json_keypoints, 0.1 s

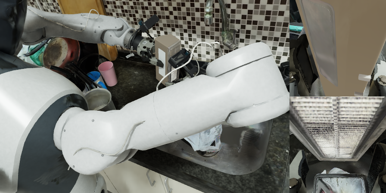R 425 -199 160, 35 89 -30, 93 -36 -1, 76. L 436 -179 241, -17 -95 -27, -98 18 -1, 62. Camera -171 -520 731, 57 46 -68, 45 -87 -21
{"right": {"points": [383.6, -305.8, 196.0, 380.6, -181.6, 160.5, 469.6, -216.5, 159.6]}, "left": {"points": [457.1, -65.7, 274.0, 395.9, -171.8, 240.8, 476.7, -186.8, 241.9]}}

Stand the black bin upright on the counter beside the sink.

{"right": {"points": [384.4, -307.0, 194.9, 381.1, -183.0, 158.8, 470.2, -217.8, 157.7]}, "left": {"points": [456.5, -66.3, 276.6, 414.8, -176.1, 244.0, 456.4, -183.9, 244.6]}}
